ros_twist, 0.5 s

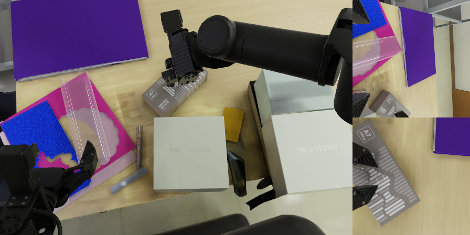R 533 -75 85, 23 1 -97, 4 -100 -1, 31. L 364 214 248, 79 -15 -59, -17 -99 2, 108. Camera 154 17 880, 32 -7 -94, -21 -98 0

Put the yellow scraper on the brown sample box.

right_twist: {linear: {x: -0.082, y: -0.102, z: 0.026}, angular: {x: 0.01, y: 0.14, z: -0.30}}
right_gripper: {position: 0.054}
left_twist: {linear: {x: 0.000, y: 0.000, z: 0.000}, angular: {x: 0.00, y: 0.00, z: 0.00}}
left_gripper: {position: 0.108}
